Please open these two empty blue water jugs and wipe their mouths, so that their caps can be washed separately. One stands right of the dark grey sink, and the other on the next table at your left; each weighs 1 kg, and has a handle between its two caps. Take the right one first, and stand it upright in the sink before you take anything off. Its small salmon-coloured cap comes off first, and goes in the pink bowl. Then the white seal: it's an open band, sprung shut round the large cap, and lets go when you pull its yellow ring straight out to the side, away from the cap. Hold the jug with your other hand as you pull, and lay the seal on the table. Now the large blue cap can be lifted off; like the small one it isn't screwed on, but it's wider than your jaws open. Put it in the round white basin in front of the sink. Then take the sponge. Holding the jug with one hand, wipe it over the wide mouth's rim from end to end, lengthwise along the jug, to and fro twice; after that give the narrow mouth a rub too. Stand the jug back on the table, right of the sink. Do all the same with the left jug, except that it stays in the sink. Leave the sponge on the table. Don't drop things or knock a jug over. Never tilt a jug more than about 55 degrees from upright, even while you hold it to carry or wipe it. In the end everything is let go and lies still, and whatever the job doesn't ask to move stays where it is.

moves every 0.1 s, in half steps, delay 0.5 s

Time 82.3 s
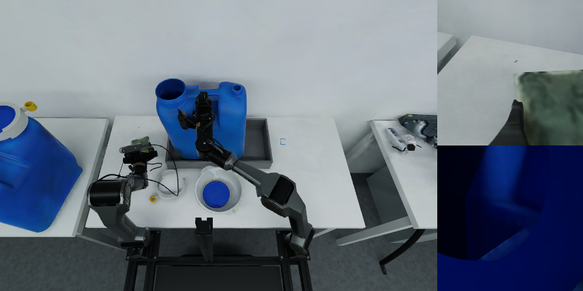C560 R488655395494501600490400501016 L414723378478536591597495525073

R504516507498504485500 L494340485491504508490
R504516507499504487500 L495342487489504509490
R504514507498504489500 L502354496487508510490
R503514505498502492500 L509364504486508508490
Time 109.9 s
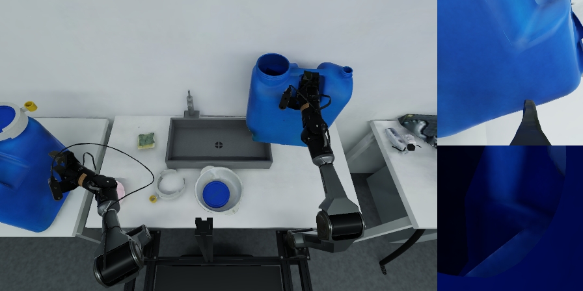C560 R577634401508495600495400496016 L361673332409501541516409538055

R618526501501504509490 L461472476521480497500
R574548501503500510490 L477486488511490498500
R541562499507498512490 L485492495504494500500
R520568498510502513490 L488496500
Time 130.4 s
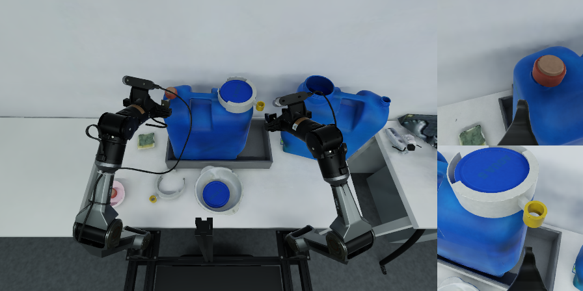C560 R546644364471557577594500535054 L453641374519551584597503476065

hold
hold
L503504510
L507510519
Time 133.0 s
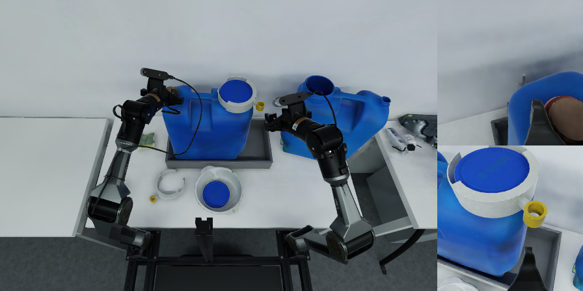C560 R546644364471557577594500535054 L460651394522548585597501475042

L501498497
L501488497
L501468497
L499452498
L498450497
L498454497
L498470497
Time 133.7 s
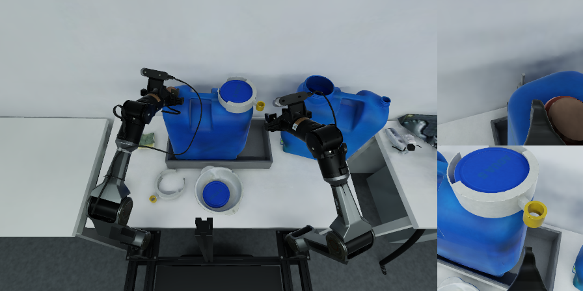C560 R546644364471557577594500535054 L460651394522549584597501474042

L497486499
L498494501
L497494502
L497492499
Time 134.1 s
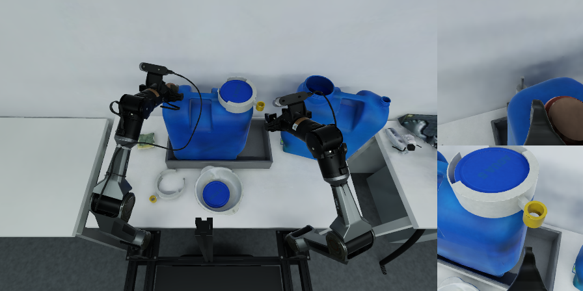C560 R546644364471557577594500535054 L460645394522550584597501474042

L497492499
L497492499
L497496499
hold
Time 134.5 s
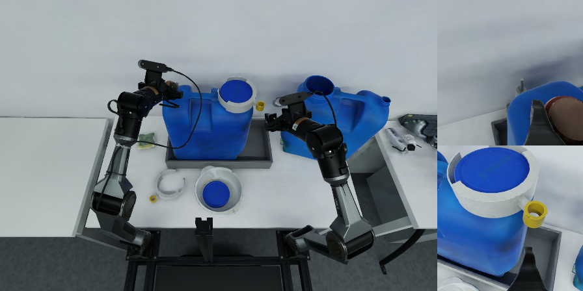C560 R546644364471557577594500535054 L460644394522550584597501474042

hold
hold
L488500495501498502490
L477500488499496503490
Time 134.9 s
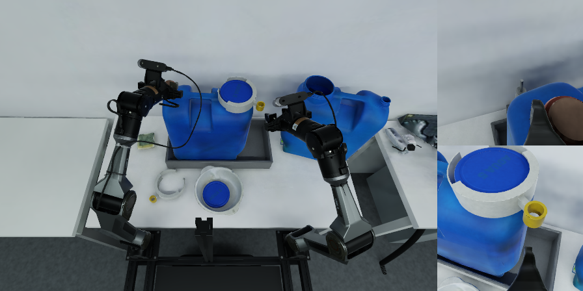C560 R546644364471557577594500535054 L460643394522549584597500474042

L446502471497488502490
L419502452496482505490
L387500432494474506490
L367498422494468506490
L358512414491462505490
L358524411490460506490
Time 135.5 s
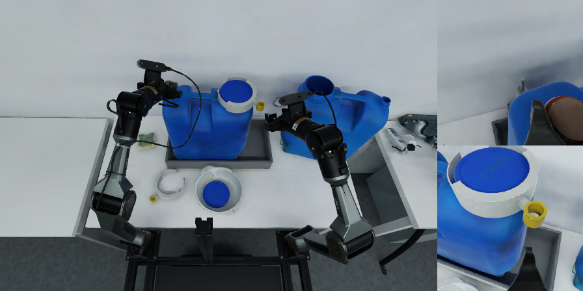C560 R546644364471557577594500535054 L459644393521550584597500476042

L373560405484462505490
L389586400481464504490
L411616402479468500490
L424628405479472500490
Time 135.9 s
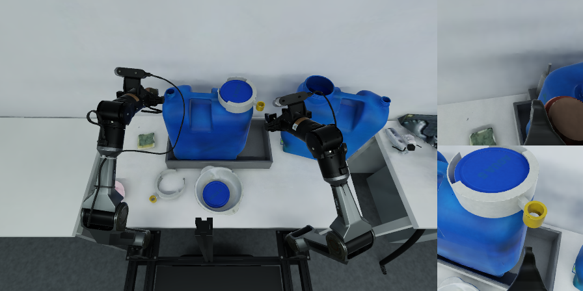C560 R546644364471557577594500535054 L441644384508553584599501490042

L433632412483472498490
L437632414483472498490
L437632414485468497490
L435632415485468497490
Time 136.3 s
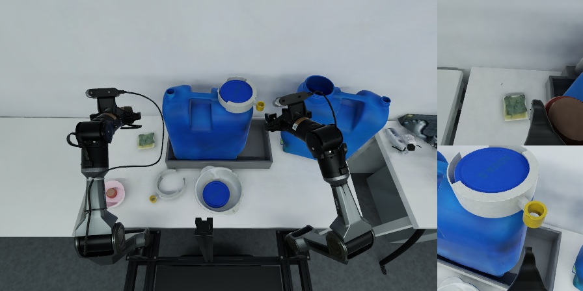C560 R546644364471557577594500535054 L421654368490561578599503511042

L434632414484464496490
L434634414481462495490
L437634414479460491490
L437634414477458488490
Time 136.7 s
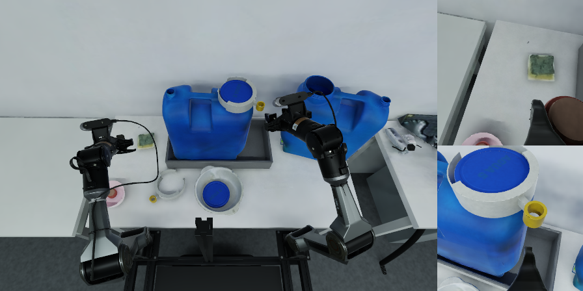C560 R546644364471557577594500535054 L409677352479572566596503527042

L444626431480464489490
L452622449481470488490
L466620473488482491490
L477618488492492493490
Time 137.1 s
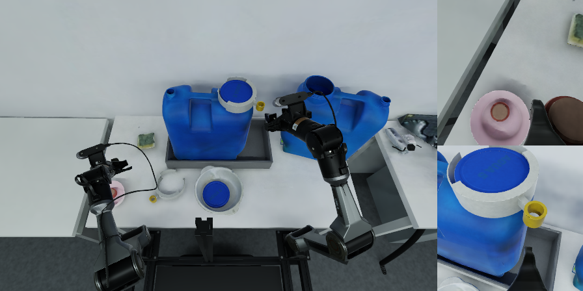C560 R546644364471557577594500535054 L399700337470580551588503546042

L486602499
L490586503497500499490
L494560506
L498546504
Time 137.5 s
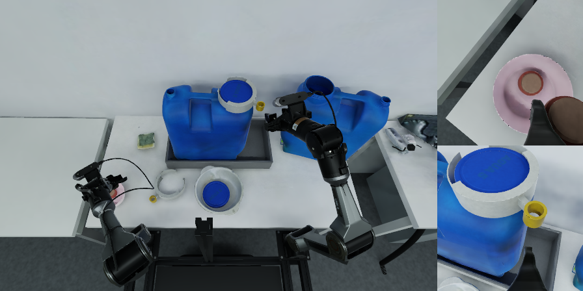C560 R546644364471557577594500535054 L391720326467588535578504563042

L500528500
L501518497
L502510496498502501519
L502508496498502501519
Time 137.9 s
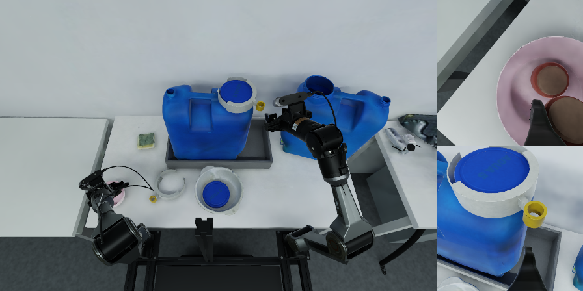C560 R546644364471557577594500535054 L389736326470590530576504565042

L504508495500502500513
L504508495
L502508496
L502504499
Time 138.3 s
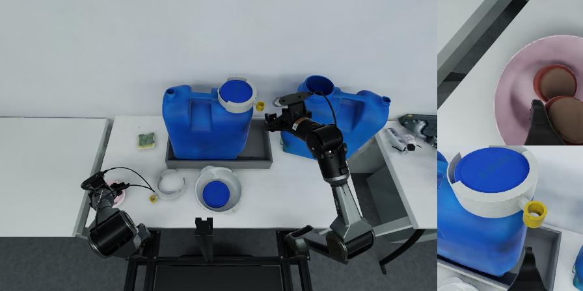C560 R546644364471557577594500535054 L388740326469590531576504565044

hold
hold
hold
hold
